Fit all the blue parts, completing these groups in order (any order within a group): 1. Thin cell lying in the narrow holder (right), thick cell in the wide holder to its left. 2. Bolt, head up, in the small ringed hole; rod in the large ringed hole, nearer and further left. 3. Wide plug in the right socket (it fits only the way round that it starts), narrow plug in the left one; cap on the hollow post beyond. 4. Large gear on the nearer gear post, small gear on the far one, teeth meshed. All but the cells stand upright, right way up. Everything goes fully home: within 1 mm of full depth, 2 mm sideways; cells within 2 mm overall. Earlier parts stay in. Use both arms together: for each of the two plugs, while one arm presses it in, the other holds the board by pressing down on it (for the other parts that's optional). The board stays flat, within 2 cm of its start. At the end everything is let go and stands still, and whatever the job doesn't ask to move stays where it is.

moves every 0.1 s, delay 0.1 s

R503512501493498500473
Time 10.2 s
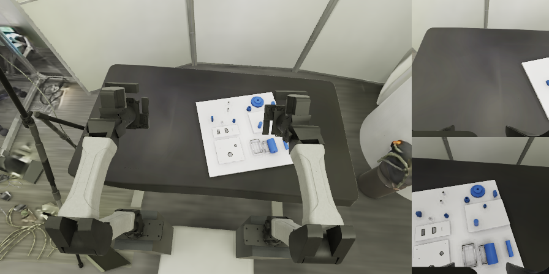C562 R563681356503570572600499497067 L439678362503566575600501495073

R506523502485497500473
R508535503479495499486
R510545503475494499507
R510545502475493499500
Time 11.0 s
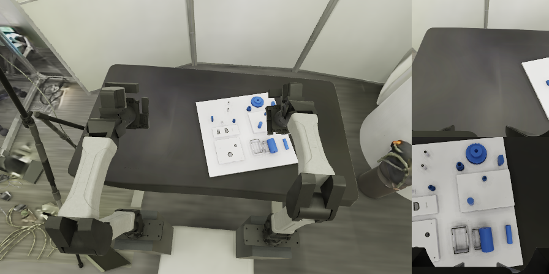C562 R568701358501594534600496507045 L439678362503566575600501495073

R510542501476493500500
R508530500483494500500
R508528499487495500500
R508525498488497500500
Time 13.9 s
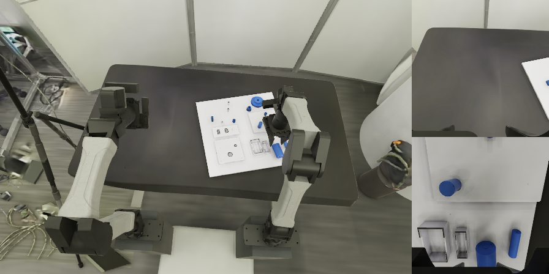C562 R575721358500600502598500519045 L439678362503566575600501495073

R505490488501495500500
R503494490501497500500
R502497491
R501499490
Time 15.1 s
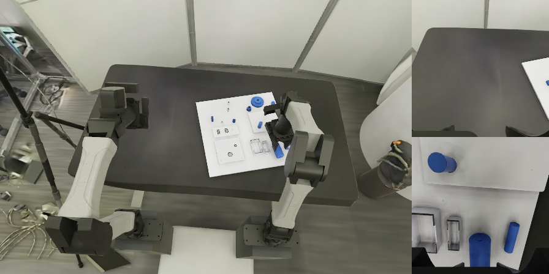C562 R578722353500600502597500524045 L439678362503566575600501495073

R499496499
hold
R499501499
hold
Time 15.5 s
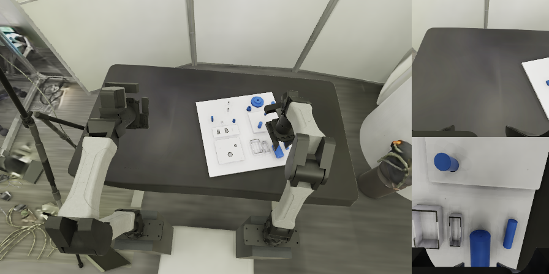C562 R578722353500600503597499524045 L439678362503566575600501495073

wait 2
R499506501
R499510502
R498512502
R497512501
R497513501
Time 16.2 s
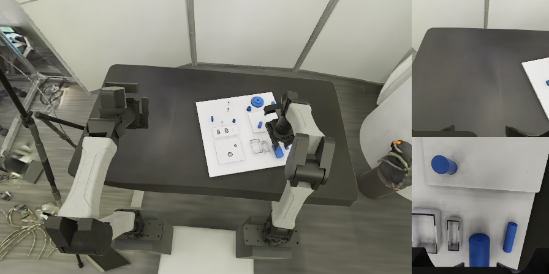C562 R578723354500600505597498524045 L439678362503566575600501495073

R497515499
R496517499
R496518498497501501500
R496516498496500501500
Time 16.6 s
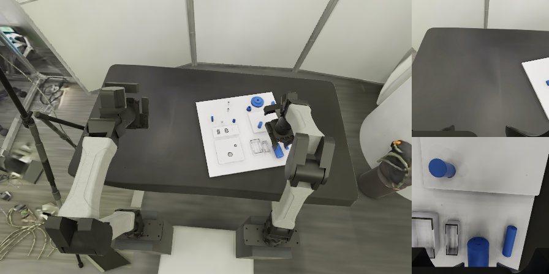C562 R578725355501600507597498524045 L439678362503566575600501495073

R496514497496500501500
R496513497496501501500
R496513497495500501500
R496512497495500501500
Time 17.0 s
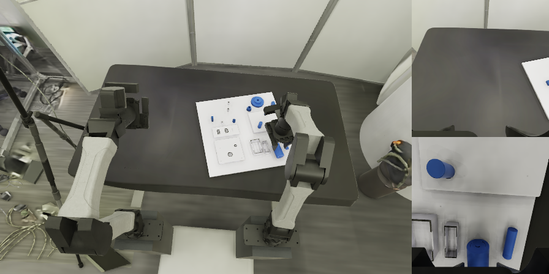C562 R578726355501600507597498524045 L439678362503566575600501495073

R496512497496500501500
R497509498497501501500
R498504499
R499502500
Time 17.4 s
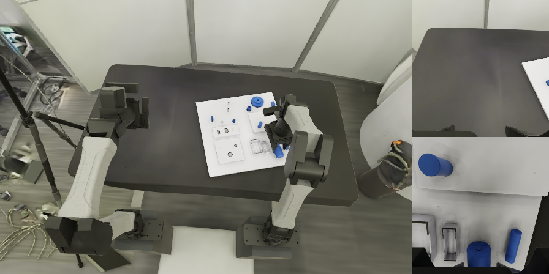C562 R578728354500600504597499523045 L439678362503566575600501495073

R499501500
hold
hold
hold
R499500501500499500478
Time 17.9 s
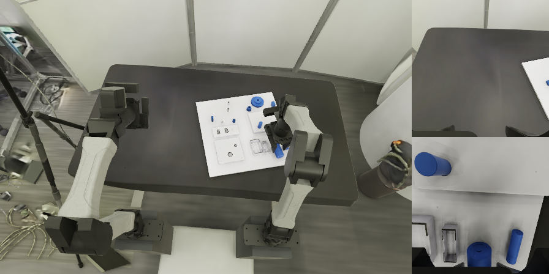C562 R578728354500600504597499523045 L439678362503566575600501495073

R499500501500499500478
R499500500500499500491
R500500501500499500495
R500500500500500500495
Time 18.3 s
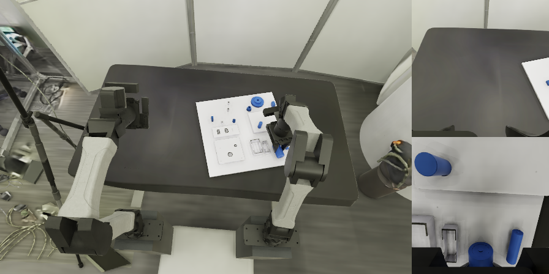C562 R578728354500600504597499523030 L439678362503566575600501495073

R500500500500500500495
R499491501500500500505
R500483500
R499471503
R499461509504500499500
R491464514505500499500
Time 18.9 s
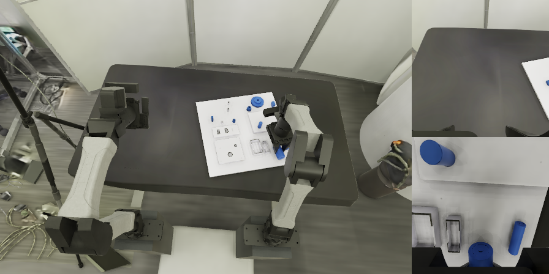C562 R577723352499600498597501523030 L439678362503566575600501495073

R482470515505501498500
R470478516502503498500
R465485515499505498500
R474492513499506498500
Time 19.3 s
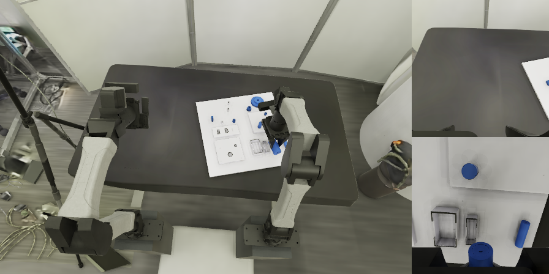C562 R568717355499600498597501524030 L439678362503566575600501495073

R479498510498507498500
R482497508497507497500
R483496510498506497500
R484496510499505497500
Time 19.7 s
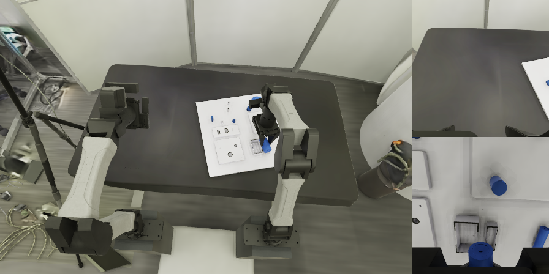C562 R559719357500600491598502520030 L439678362503566575600501495073

R489495509500505497500
R494498507501504498500
R497500507502503498500
R498502506501502498500
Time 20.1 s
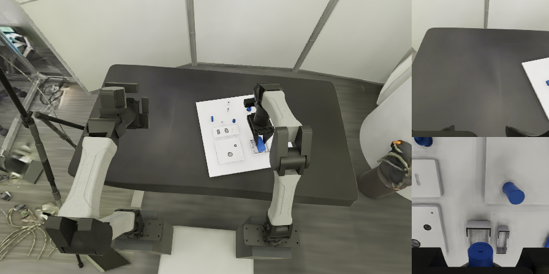C562 R556719357500599489598501517030 L439678362503566575600501495073

R498504506501502498500
R497504507501502498500
R498502506502502498500
R500499507503501498500
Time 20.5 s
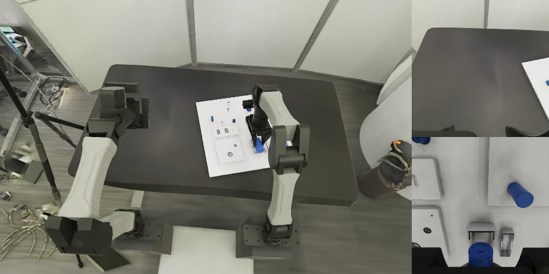C562 R555721357501599487599501516030 L439678362503566575600501495073

R501498507503501498500
R502497507503501498500
R502497507503501498500
R502497507503501498500
R502497507503500498500
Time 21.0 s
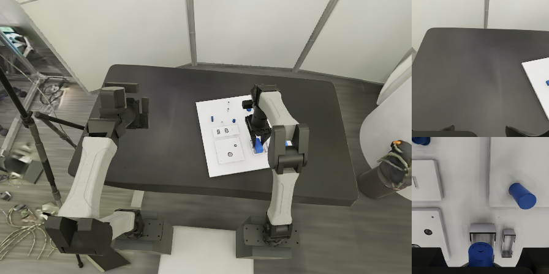C562 R555721357501599487599501516030 L439678362503566575600501495073

R502497507503500499500
R501498505
R501499502
hold
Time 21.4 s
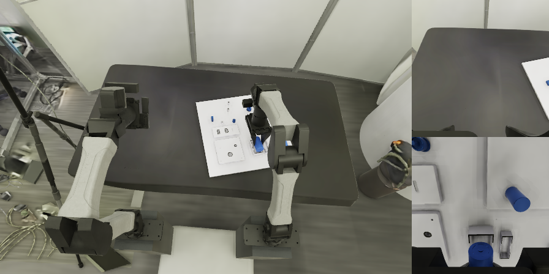C562 R555721358502599489599500516030 L439678362503566575600501495073

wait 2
R500501500
R500503500
R500505500500500499500
R500507498
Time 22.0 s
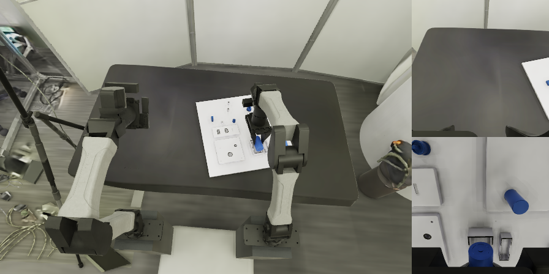C562 R555721359502600491599499516030 L439678362503566575600501495073

R500508496
R500510494
R500510493496500500500
R499509493495500500500
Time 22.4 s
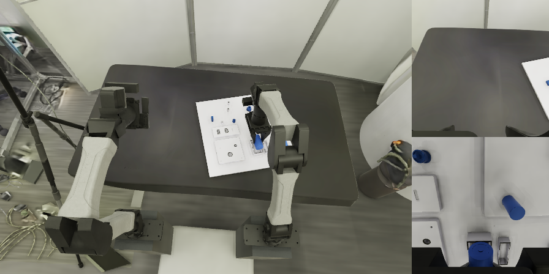C562 R555722361502600494599499516030 L439678362503566575600501495073

R499509494495500500500
R499507496496500500500
R499506498
R499507498498500500500
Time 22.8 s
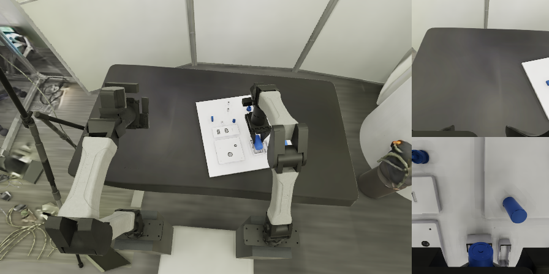C562 R555723361503600493599499516030 L439678362503566575600501495073

R499509497500500500500
R499510495500500501500
R499511493501500501500
R499511490500500501500
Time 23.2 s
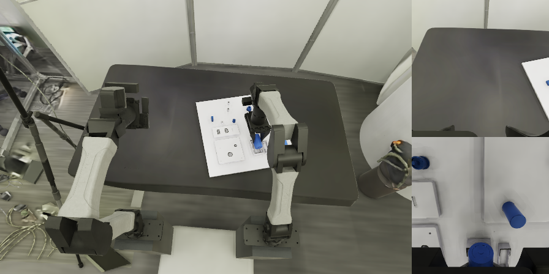C562 R555724362502600496599498516030 L439678362503566575600501495073

R499511490501500501500
R499512490
R499513490501500502500
R499513490501500502500
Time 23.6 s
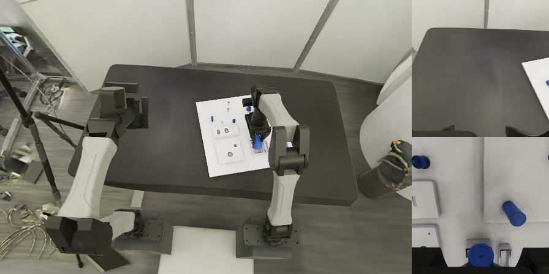C562 R555725362502600499599498516030 L439678362503566575600501495073

R499512491
R500511491
R500511491
R500511491
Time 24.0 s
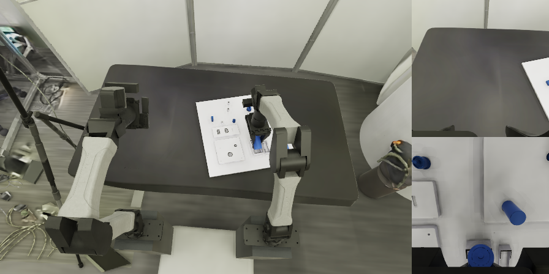C562 R555724362502600502599498515030 L439677362503566575600501495073

R500511491
R500511491
R500511491
R500511491497500501500
R500511491
R500511491
R500511491
R500511491497500501500
R500511491497500501500
R500508492497500501500
R500504493497500501500
R500501495
R500498496
R500495496
R500493497
R500493497
R500493496
R500494495496500501500
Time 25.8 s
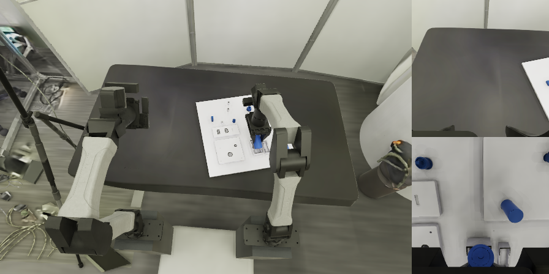C562 R555723362502600501599498515030 L439677362503566575600501495073

R500495493494500501500
R500497494494500501500
R500500494493500500500
R500500492493500500500
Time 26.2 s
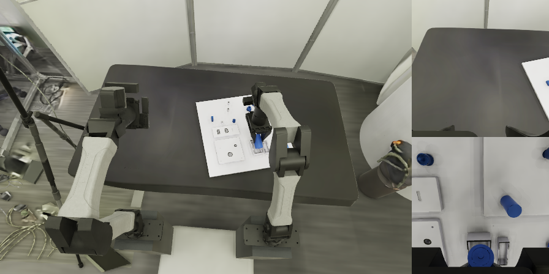C562 R555721361503600496599498515030 L439677362503566575600501495073

R500500493493500500500
R500499494495500500500
R500500497497500500500
R500500497
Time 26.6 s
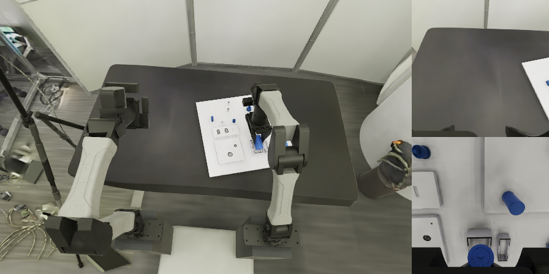C562 R555721360503600492599498515030 L439677362503566575600501495073

R500500496
R500501495
R500501497
R500501498
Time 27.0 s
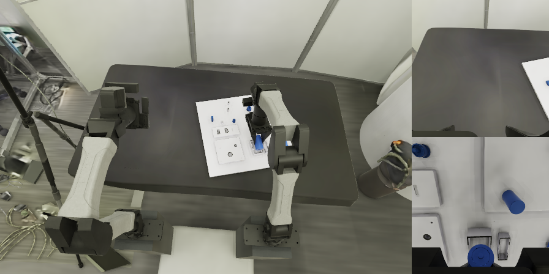C562 R555721359503600491599499516030 L439677362503566575600501495073

hold
hold
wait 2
R499501500499500500500
R498503500498500500500
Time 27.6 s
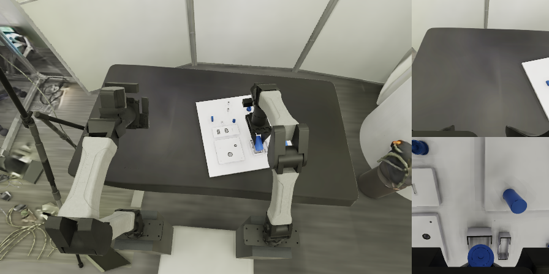C562 R555721359503599490599499516030 L439677362503566575600501495073

R498505501497500500500
R498506501
R498506501
R498505501
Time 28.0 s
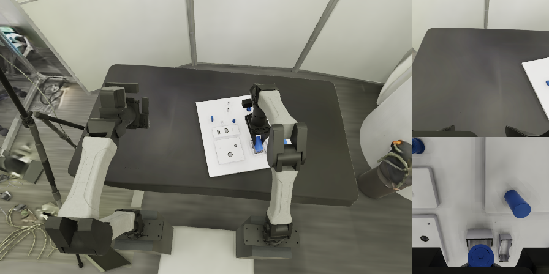C562 R555723359503599487599499515030 L439677362503566575600501495073

R498504500
R498504499
R499504497
R499504496
R499504494
R499504493
R499503492
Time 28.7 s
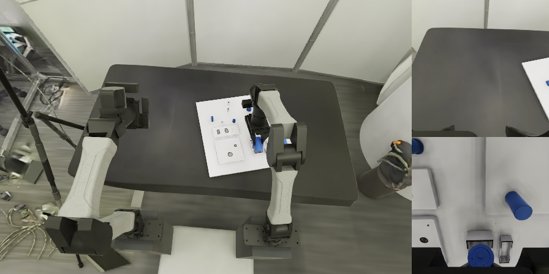C562 R555724358503599486599499516030 L439677362503566575600501495073

R499501494
R499500495
R499500496
R499500496
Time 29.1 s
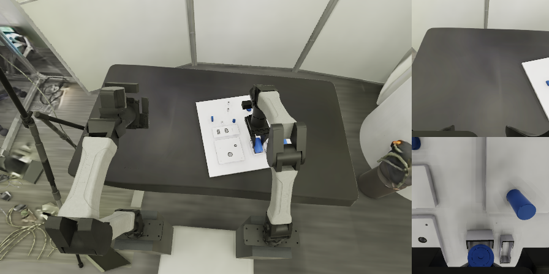C562 R555724358503599486599499516030 L439677362503566575600501495073

R499498496
R499497496
R500496497
R500496497
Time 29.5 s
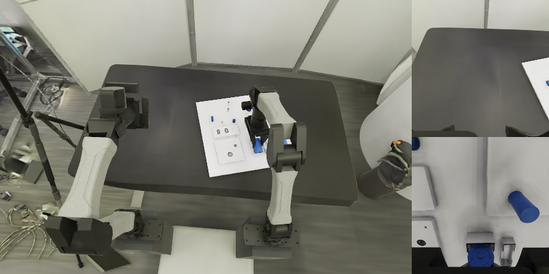C562 R555725358503599487599499516030 L439677362503566575600501495073

R500497498
R500498498
R500498498
R500499498
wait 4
R500502499498501499500
R500503500496501499500
R500505501495501499500
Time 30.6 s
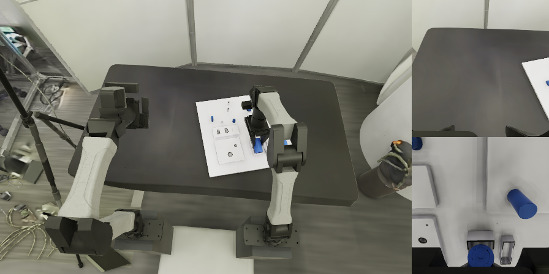C562 R555724358503599488599499516030 L439677362503566575600501495073

R500508502494501499500
R500514504494500499500
R500518506494500499500
R500520506493500499500
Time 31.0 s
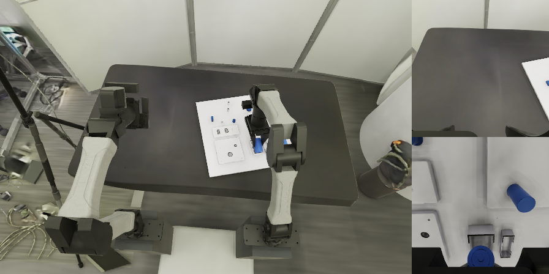C562 R555722357504599484599499515030 L439677362503566575600501495073

R500521506493500499500
R500521506495500499500
R500519505496500499500
R501516504497500499500
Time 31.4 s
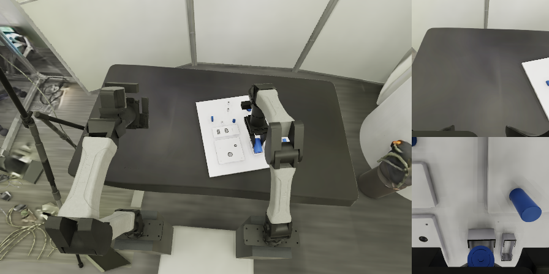C562 R555724358504598480599499515030 L439677362503566575600501495073

R501516504497500499500
R501515504497500499500
R501515504497500499500
R501513504
R500509502
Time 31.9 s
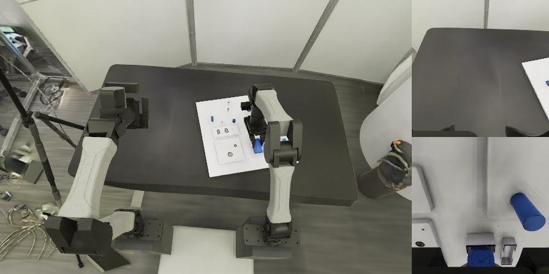C562 R555726358505598478599498515030 L439677362503566575600501495073

R500507502
R500507502
R500506501
R500504501
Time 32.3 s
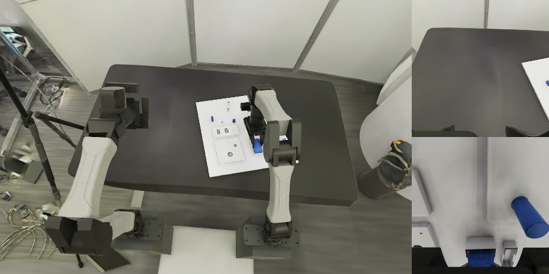C562 R555727358505597477599498515030 L439677362503566575600501495073

R500502501
hold
hold
hold
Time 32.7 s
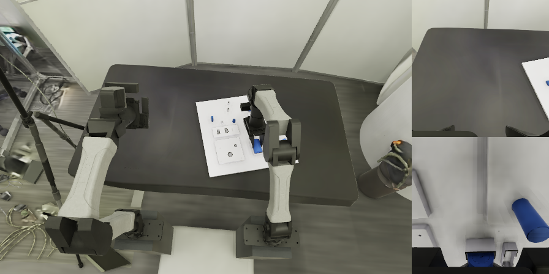C562 R555727358505597477599498515030 L439677362503566575600501495073

hold
R499502501
R499503502
R499503502
R499503502
R499503502
R499502502
R499503501
R499503502
R499502501
R499502501
R499502501
R499502502
R499503502
R500503502
R500503502
R499501502
R499499503
R499499503
R499500503
R499500503
R499500503
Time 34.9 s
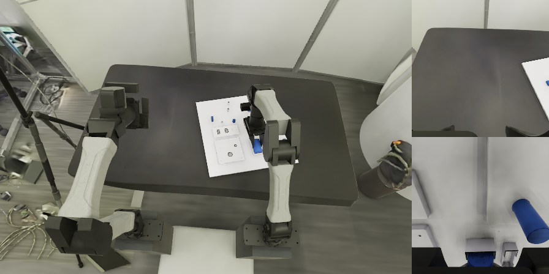C562 R555727358505597476599498515030 L439677362503566575600501495073

R499500503
R499499503
R499499503
R499499502
R500499502
R500499502
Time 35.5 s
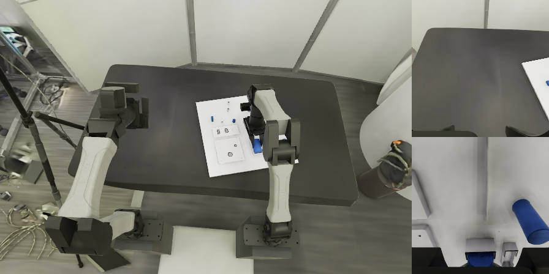C562 R555727359505597476599498515030 L439677362503566575600501495073

R500499502
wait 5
R500499502
R499500502
hold
hold
hold
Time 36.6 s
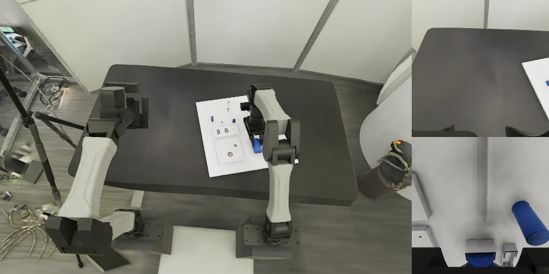C562 R555727359505597476599498515030 L439677362503566575600501495073

hold
R500500501500500500514
R500499501500500500511
R500499500500500500507
R500498497
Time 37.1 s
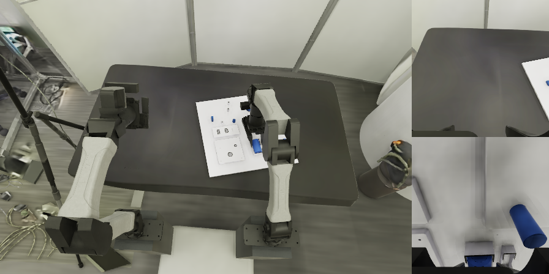C562 R555728360506597477599497515039 L439677362503566575600501495073

R500491497501500501500
R500485498503500501500
R501476499504500501500
R501466499504500501500
R514460502507500502500
R527458508511501503500
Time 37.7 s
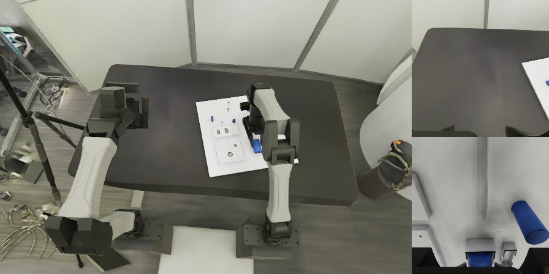C562 R555725359506597477599497515039 L439677362503566575600501495073

R524465506510500503500
R535473504509500502500
R540481502509499502500
R539484502509499502500
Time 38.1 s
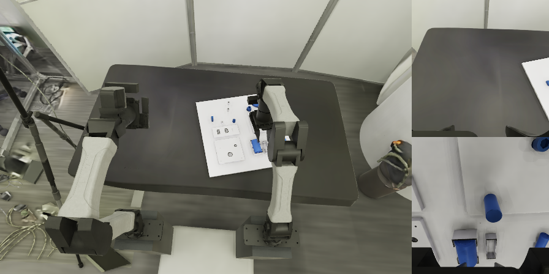C562 R563720362503599484599499513039 L439677362503566575600501495073

R544488498509499502489
R544492493507498502489
R540494491506498502495
R535496490505498501500
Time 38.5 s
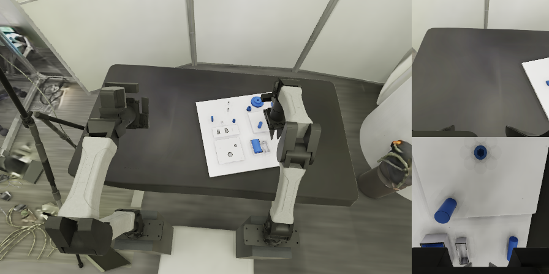C562 R578722364502600492599499510029 L439677362503566575600501495073

R528496491505497501500
R523495490505497500500
R520494490505497500500
R515491490504498500500
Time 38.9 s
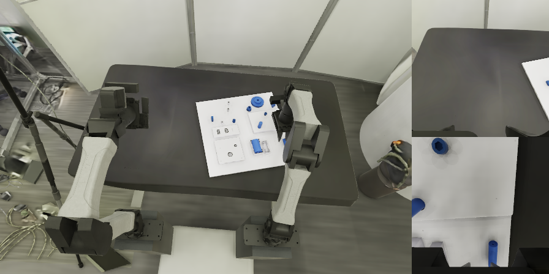C562 R584725364502600496599499511028 L439677362503566575600501495073

R511491491503498501500
R508493492
R507495492
R507496492
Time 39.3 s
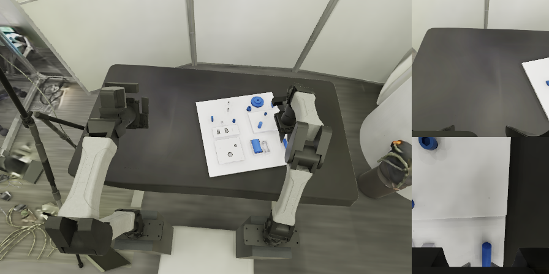C562 R585727364501600497599499513028 L439677362503566575600501495073

R508497492
R508497492
R507495491
R506494491
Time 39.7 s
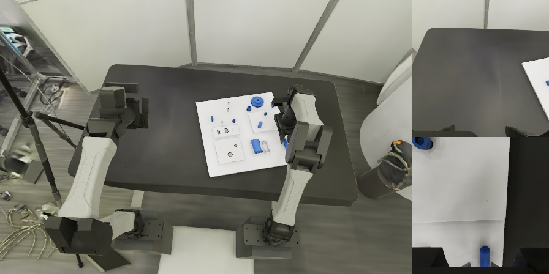C562 R586728364501600498599499513028 L439677362503566575600501495073

R505493491
R505493491
R505492491
R505492492
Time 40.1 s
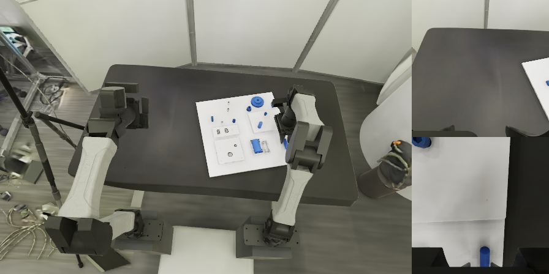C562 R586729363501600497599500513028 L439677362503566575600501495073

R505491494
R503491497
R501494499
R499498499
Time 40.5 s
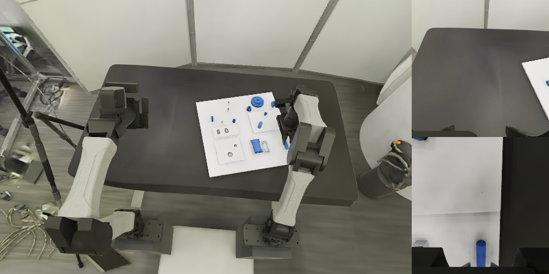C562 R588726362501600499599499513028 L439677362503566575600501495073

R499501498
R499502498
R499501499
hold
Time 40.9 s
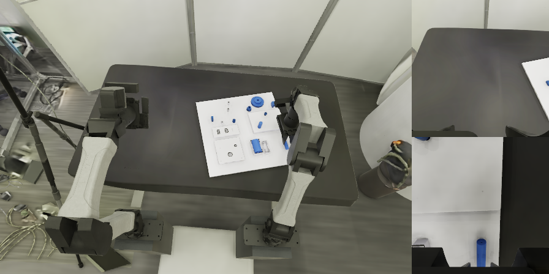C562 R588726362501600499599500513028 L439677362503566575600501495073

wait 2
R500504501
R499507502
R499510502
R499511503
R499513502
R498515501
